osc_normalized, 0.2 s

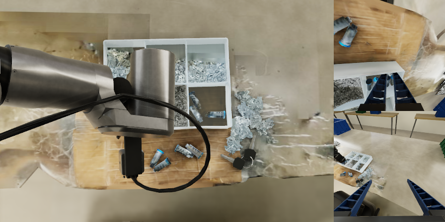R 241 -413 239, 75 31 -59, 39 -92 0, 101. L 308 101 22, -2 27 -96, -16 95 27, 14. Camera 190 -2 893, 15 0 -99, 2 -100 0

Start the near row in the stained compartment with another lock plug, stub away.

[0.000, 0.000, 0.000, 0.000, 0.000, 0.000, -1.00, -0.002, -0.005, 0.059, -0.033, -0.002, -0.009, 0.73]
